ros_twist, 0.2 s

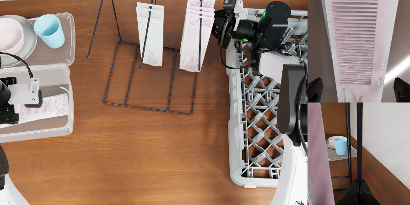R 543 -125 172, 35 93 0, 93 -35 3, 4. L 366 391 44, 1 2 -100, -99 -14 -1, 76. Camera 32 25 892, 36 -2 -93, -5 -100 0

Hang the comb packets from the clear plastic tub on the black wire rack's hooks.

right_twist: {linear: {x: 0.000, y: 0.000, z: 0.000}, angular: {x: 0.00, y: 0.00, z: 0.00}}
right_gripper: {position: 0.000}
left_twist: {linear: {x: -0.002, y: -0.003, z: -0.015}, angular: {x: 0.00, y: 0.03, z: 0.00}}
left_gripper: {position: 0.076}
